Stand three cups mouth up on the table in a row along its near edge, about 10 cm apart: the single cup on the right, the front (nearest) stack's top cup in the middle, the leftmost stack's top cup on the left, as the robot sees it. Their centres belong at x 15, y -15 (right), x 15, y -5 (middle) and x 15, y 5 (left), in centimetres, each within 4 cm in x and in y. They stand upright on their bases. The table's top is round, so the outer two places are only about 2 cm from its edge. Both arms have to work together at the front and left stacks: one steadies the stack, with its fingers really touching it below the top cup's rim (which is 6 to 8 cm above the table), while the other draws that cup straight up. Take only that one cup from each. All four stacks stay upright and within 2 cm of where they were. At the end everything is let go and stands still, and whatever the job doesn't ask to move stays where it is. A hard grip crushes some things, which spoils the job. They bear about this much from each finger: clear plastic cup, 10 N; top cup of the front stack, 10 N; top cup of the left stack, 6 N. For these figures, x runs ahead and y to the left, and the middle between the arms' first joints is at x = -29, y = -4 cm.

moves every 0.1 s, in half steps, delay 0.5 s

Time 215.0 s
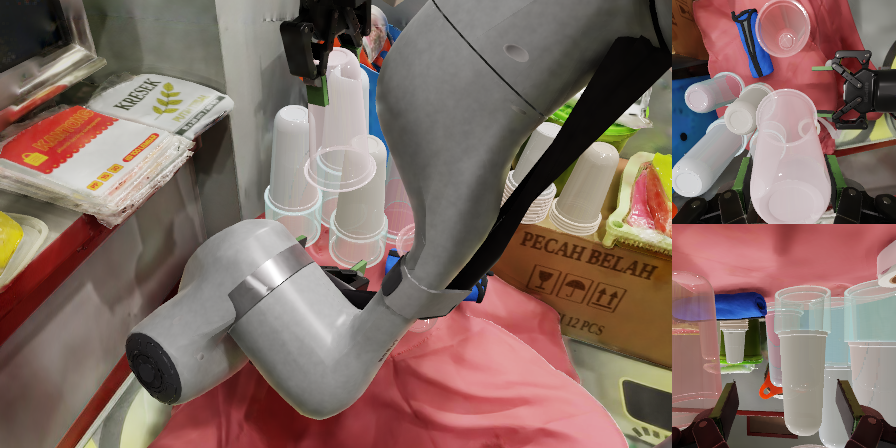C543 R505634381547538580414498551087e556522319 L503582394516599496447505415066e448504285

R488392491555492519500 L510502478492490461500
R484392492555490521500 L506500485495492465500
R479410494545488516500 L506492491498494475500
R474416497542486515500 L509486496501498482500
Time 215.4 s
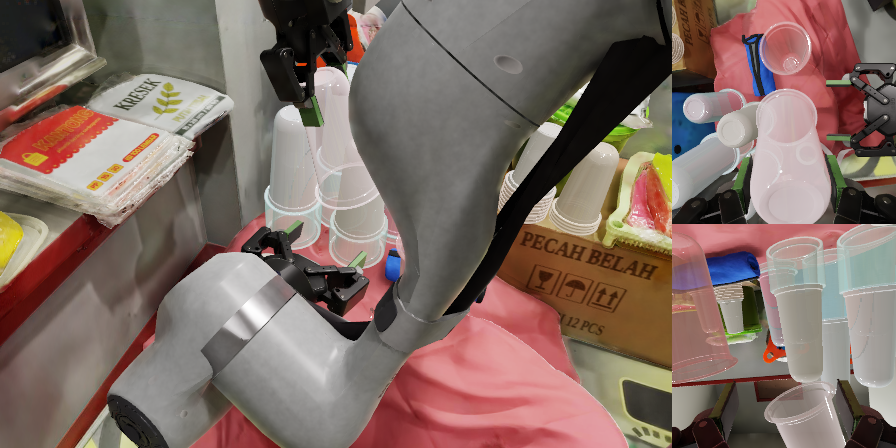C543 R504623377545523586414486549087e552519314 L501586391533594492454509412066e445503282

R473422501538484512500 L511482499502500486500
R475426502536486512500 L513480499504500486500
R475432502533486509500 L512480501502500486500
R475442502527486507500 L512480501501500488500
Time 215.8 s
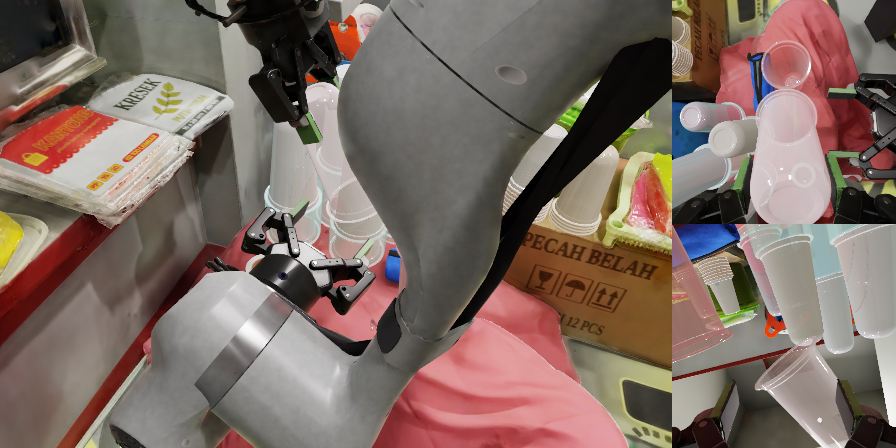C543 R506614375546510588417470547087e550516310 L501589388544589490459510409066e444503281

R475446502525486507500 L508484500503500490500
R475448502526486505500 L504490499502500494500
R475446502526486505500 L502494499
R475446502526486505500
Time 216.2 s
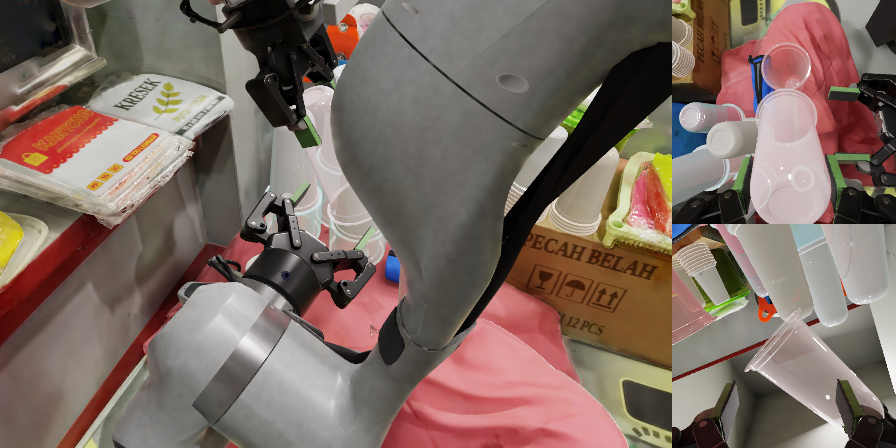C543 R506607375545499589419458540087e549515308 L501589388547588491460511409066e443502280

R475448502524488504500
R475454502540482546500
R475460502556478587500
R475464502565474614500
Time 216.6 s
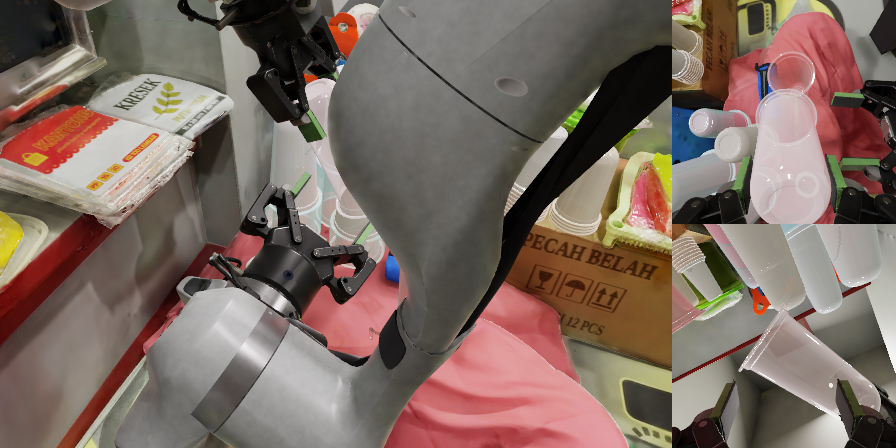C543 R506604375544494590420453536087e549515307 L502587388551586491461514409066e442502279

R475468502553476590500e494488476
R473470501555476597500
R473470501560474611500
R473472501565472622500
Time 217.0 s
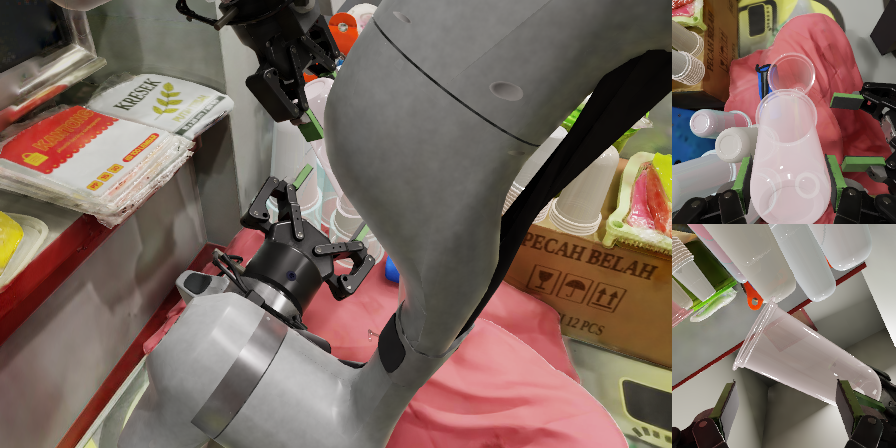C543 R506601375544491589430435528087e548515307 L502587388551586491461514409066e442502279

R473472501552476594500
R475474502553476599500
R474476504557474612500
R476478504563474624500
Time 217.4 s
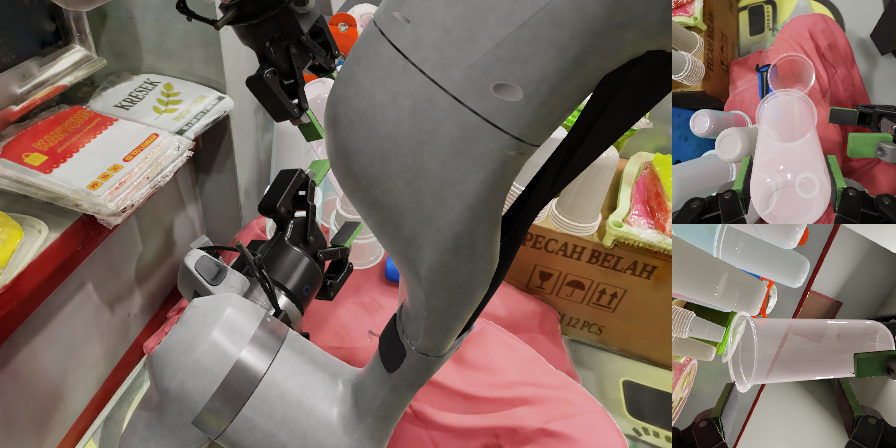C543 R506601375544490589473404502087e548515307 L502587387551586491461514409066e442502279

R476482504549478596500
R477484502550476600500
R474486504538480570500
R477486502525484546500
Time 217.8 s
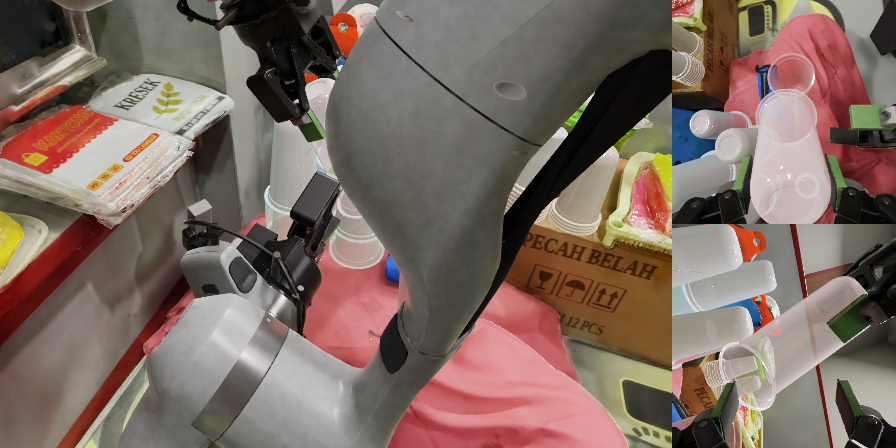C543 R505600375543489590528407475087e549515308 L502587387551586491461514409066e442502279

R475486502513488520500
R475486502510490511500
R475484502509490506500
R475484502507490504500e496496493
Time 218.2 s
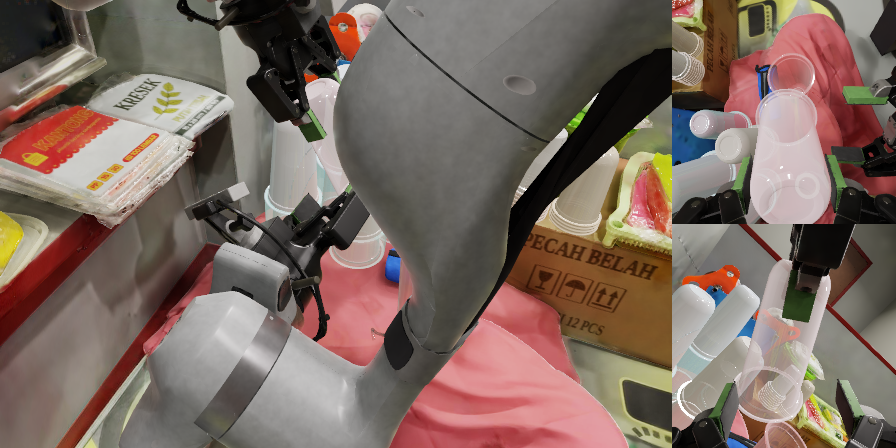C543 R506599375543488590566437460087e550515308 L502587387551586491461514409066e442502279

R481488501506492502500
R487492501
R492494500
R496496499
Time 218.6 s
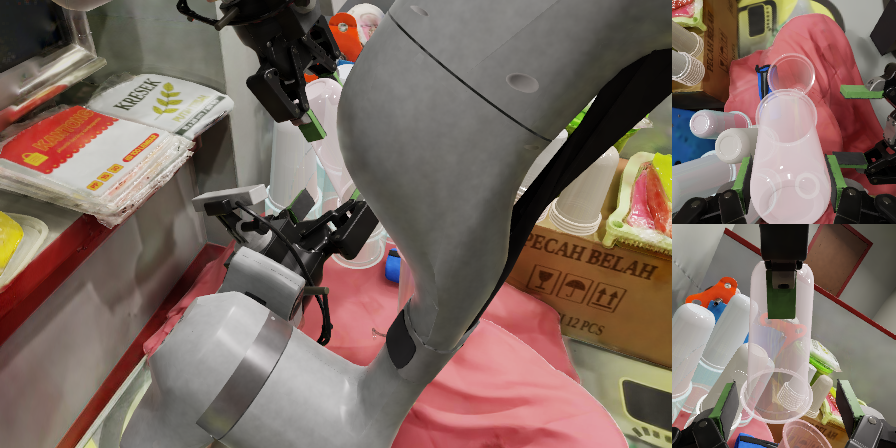C543 R505599375542488590575448458087e551516309 L502587387551586491461514409066e442502279

hold
hold
hold
hold
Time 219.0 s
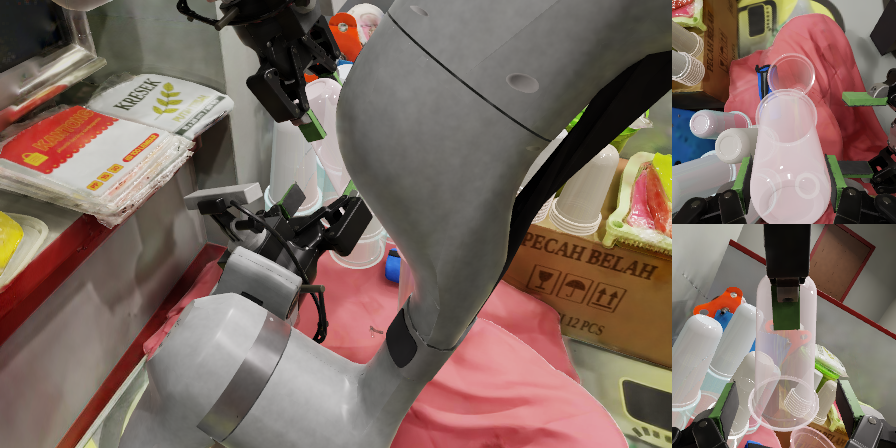C543 R503598375539487591577451459087e550516309 L502587387551586491461514409066e442502279

hold
hold
R504498501
R504498501
hold
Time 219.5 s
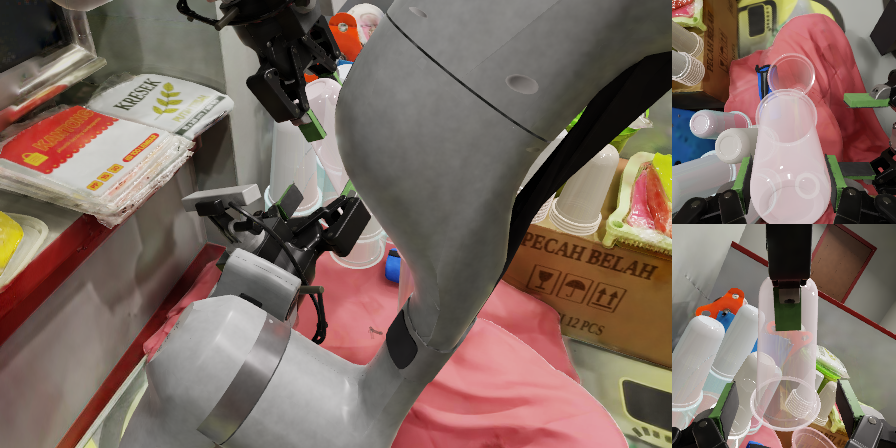C543 R502598375539487591577451460087e550516309 L502587387551586491461514409066e442502279

R500496500
R500496500
R502494509501500502500
R506492516503500505500
R513490537502498509500
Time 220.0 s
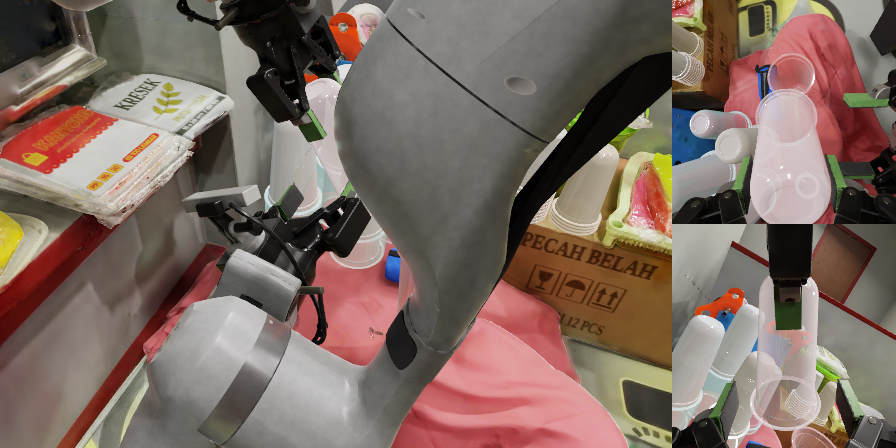C543 R503598375539486591577450460087e550516309 L502587387551586491461514409066e442502279

R519490555503498511500
R525492569500498508500
R530494576498500506500
R527496571
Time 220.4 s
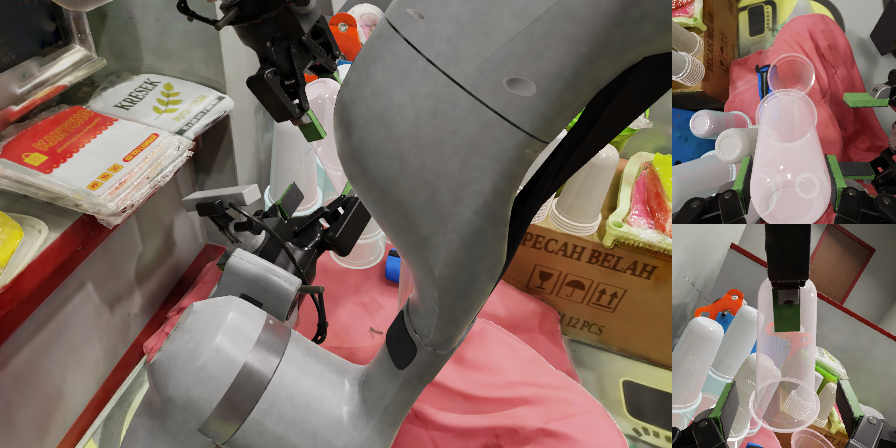C543 R503597375539485591577451459087e550516309 L502587387551586491461514409066e442502279

R522496566
R513498551
R508500541
R501502529
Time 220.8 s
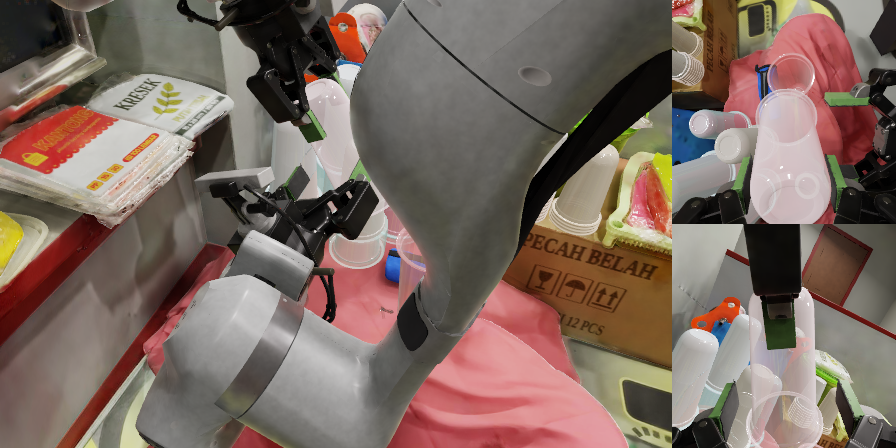C543 R505595381539484591579455458087e552514307 L502587387551586491461514409066e442502279

R498502522
R495504517494498500490
R496504515494498500490
R498504516494500500491
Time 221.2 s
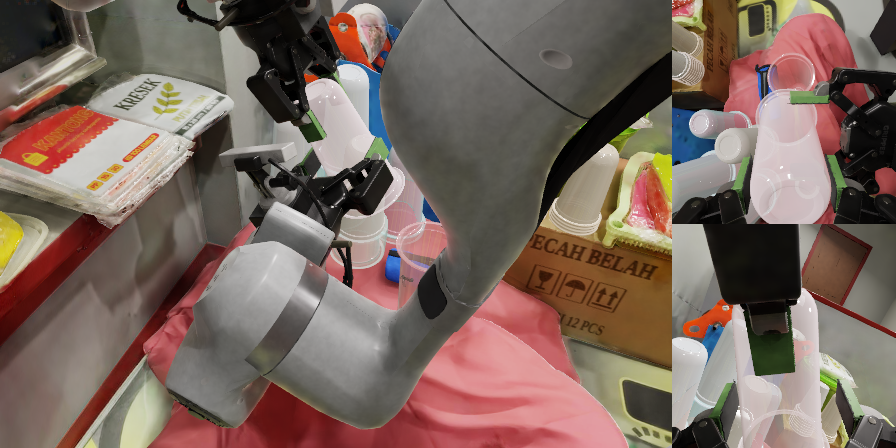C543 R509594389539484590579456458087e555513307 L502587387551586491461514409066e442502279

R500500515
R498500514
R497500510
R495500503
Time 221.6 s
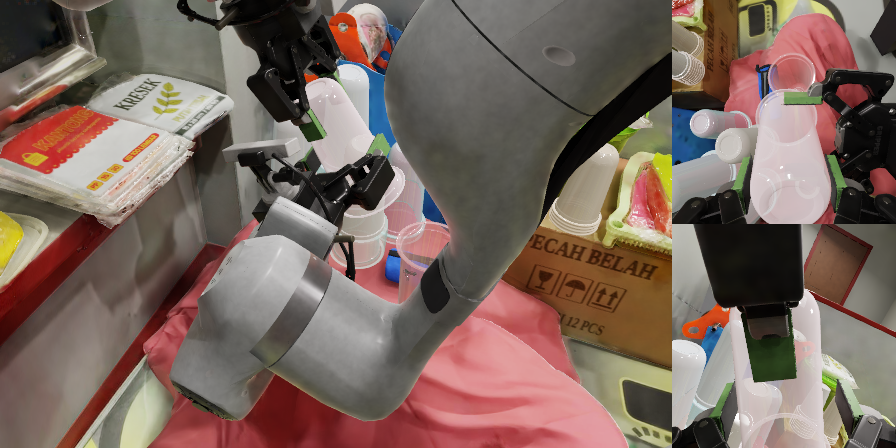C543 R509594390539484591580457458077e555513306 L502587388551586492461514409066e442502279

R496502499
R497502497
R499504498
R501504498 L496494499
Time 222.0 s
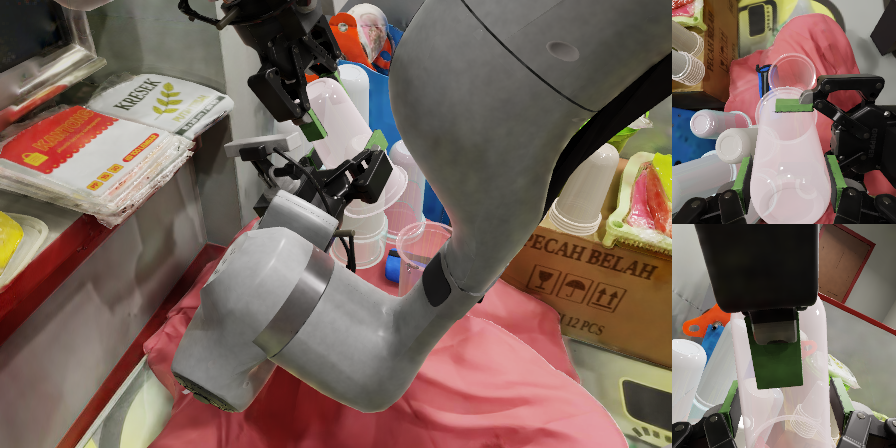C543 R510594392539485591579456458077e556513306 L502587388551586491461514409066e442502279

R501504498 L492486500
R501504498 L487478501
R501504498 L484470500
R501504498 L481466495
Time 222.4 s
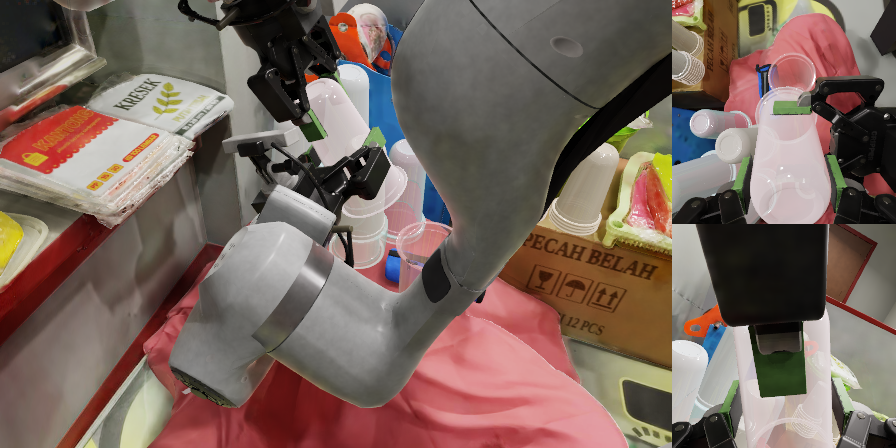C543 R509594392539486591580456459077e556513306 L502587388551586491461514409066e442502279

R501504498 L479464492
R501504498 L473460491
R501504498 L470454490
R501504498 L459436489
R501504498 L451418489
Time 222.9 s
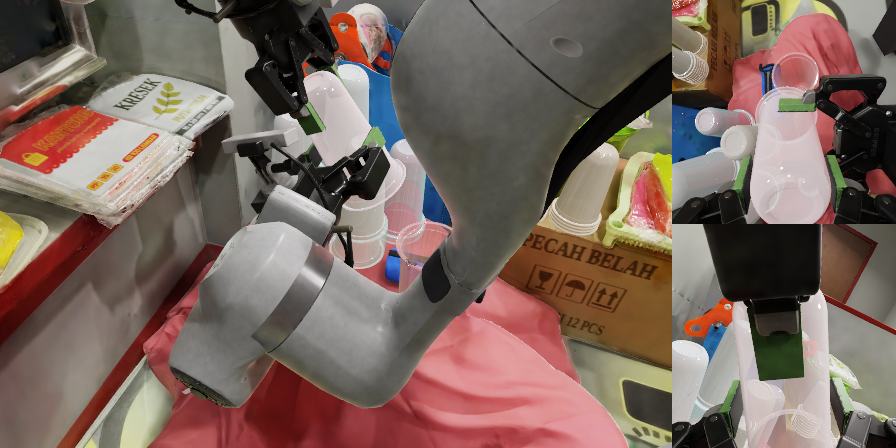C543 R509594392539486591580456459077e556513306 L502585389551586492462515409066e442502279

R504506499 L449414489
R511512499 L448408493
R519520499 L446404492
R525530498494504498500 L454418492504500501522
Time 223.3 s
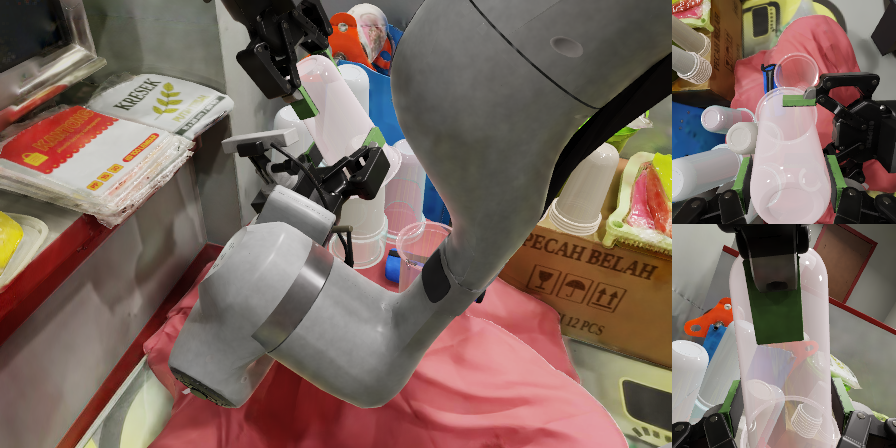C543 R509593392539486591580456459078e556513306 L499580390551585492461514409066e442502279

R527530499494504498500 L462436488502500501522
R517516498 L478466482500500500520
R504502499 L489488480499500502507
R496494499 L492496481
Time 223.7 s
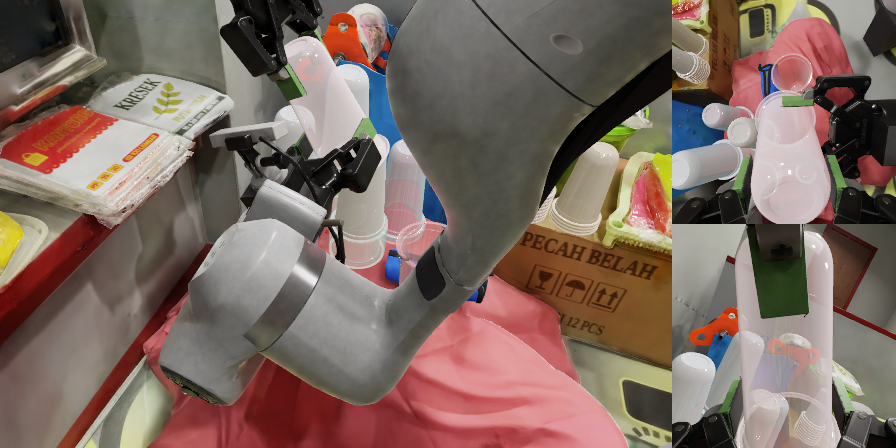C543 R506590392537484591580457459078e556513306 L496574390551586490461512409065e441502279

R496492499 L492496481
R494492498 L494496482
R494492498 L496494484
R494490500 L497496487
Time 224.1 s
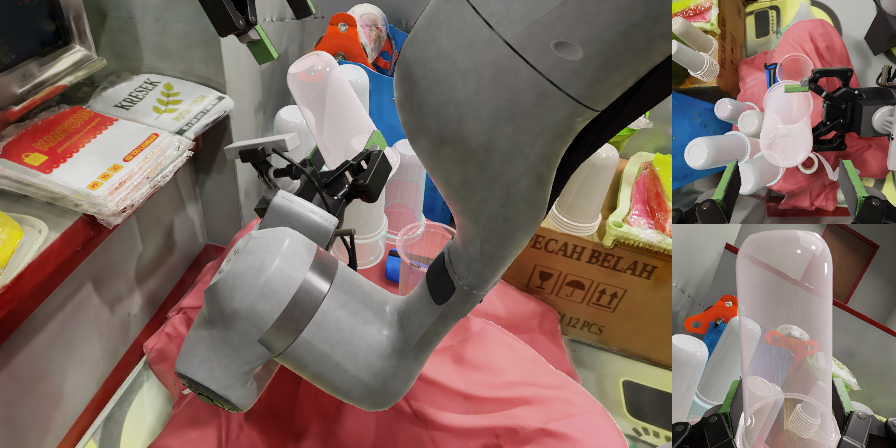C543 R510595392538486591579454460078e557513307 L491565391551585492461514409087e440502278

R494492498 L498500491
R494494498 L498502493
R497494497483506456500 L499504498
R499496498465514414500 L499504502
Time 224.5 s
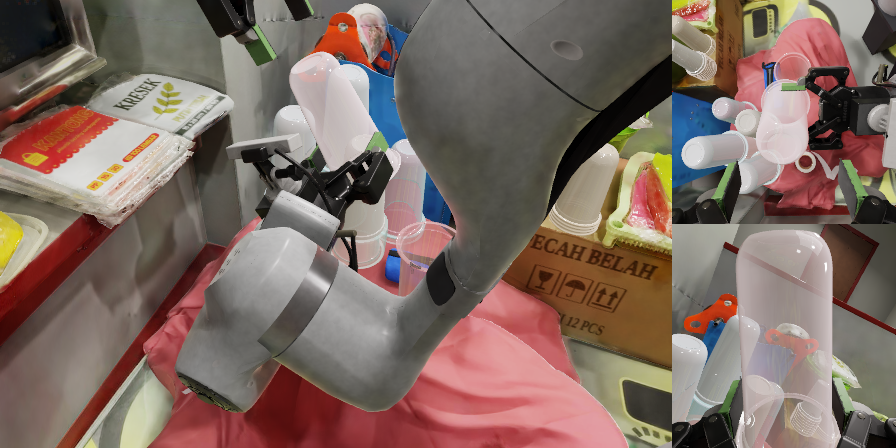C543 R510595392539486591579455459078e557513307 L491565390550586491461514409087e440502277

R500494500449518379500 L501502504
R501492502446520368500 L503500505
R503490505460514399500 L502500507
R505490505459514394500 L502500507
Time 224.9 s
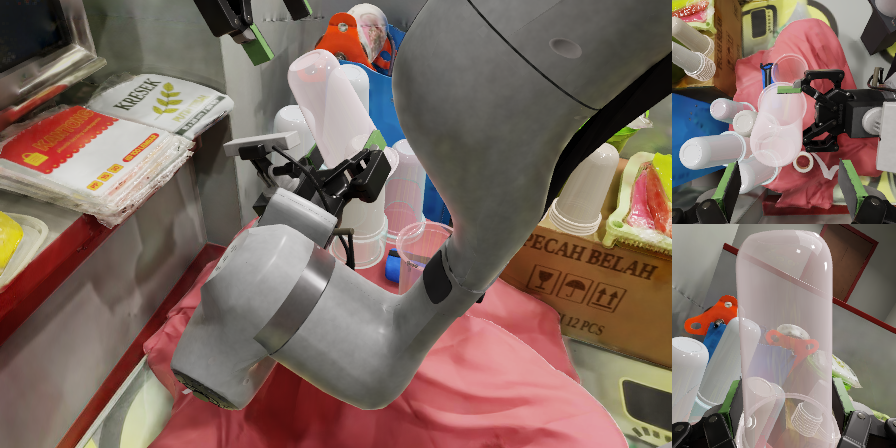C543 R509595392539486591579454459078e556513307 L491565389550586491461514409087e440502276

R507492504454516383500 L500500506
R507494504448520368500 L500500506
R507494504460514399500 L501500504
R505494503457516396500 L501500504
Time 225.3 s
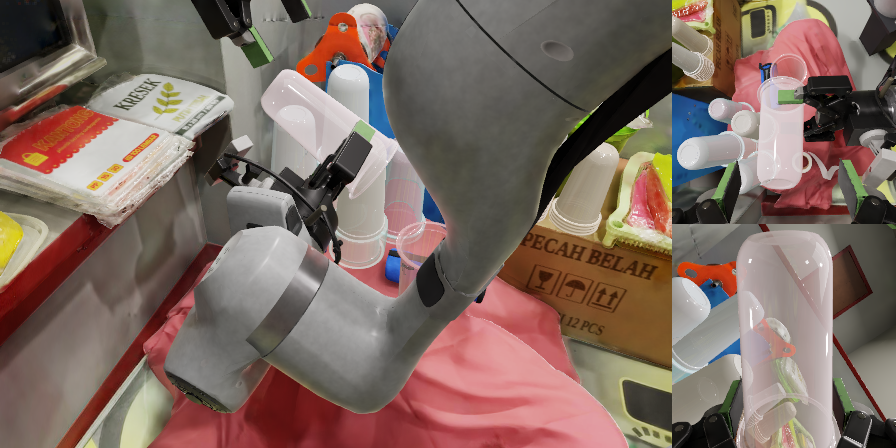C543 R508595391539487591533410473078e555513306 L491565388550586491461513409087e439502276

R505494503452518384500
R505494503447520370500
R505494503458514398500
R505510495467508427500
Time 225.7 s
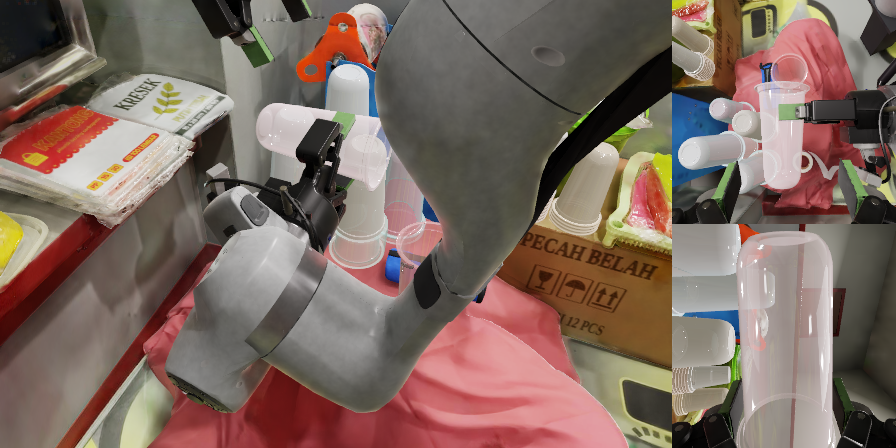C543 R508595392539487591484402492078e553512304 L490565389550586491461514409087e439502276

R505526487474504448500
R504544476473502452500
R504560468471500451500
R503572464470500449500
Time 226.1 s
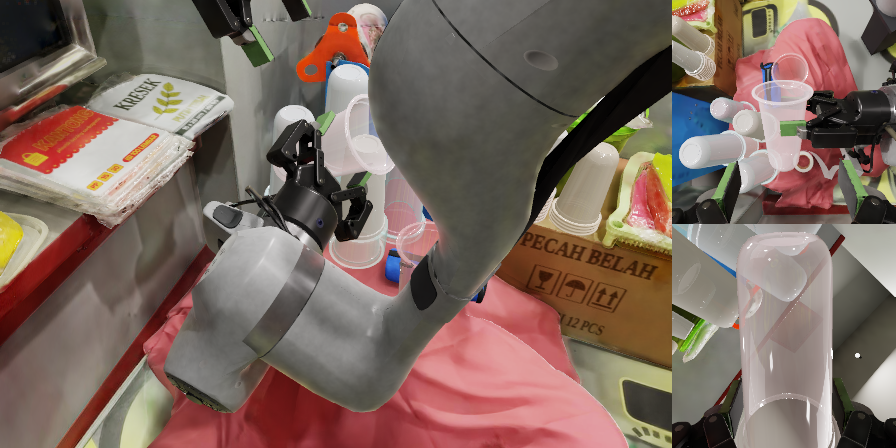C543 R508595392539487591430432520078e552512303 L490565389550586492461514409087e439502276

R502582461468500448500
R501592463466500448500
R501598463466500450500
R504604470470502455500
